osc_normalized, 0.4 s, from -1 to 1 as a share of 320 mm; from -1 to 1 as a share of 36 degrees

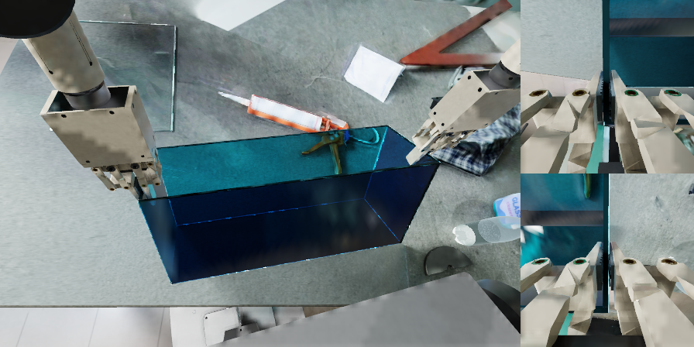R 388 -395 229, -14 1 -99, -5 -100 0, 5. L 404 100 237, -28 2 -96, -6 -100 -1, 5. Base. Head -14 69. Camera 260 -15 630, 34 -17 -92, -22 -97 9

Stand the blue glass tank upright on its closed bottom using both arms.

[-0.066, 0.004, 0.002, 0.000, -0.003, 0.000, 0.99, -0.066, 0.004, -0.002, 0.000, 0.000, 0.000, 0.98, 0.000, 0.000, 0.000, 0.000, 0.000]
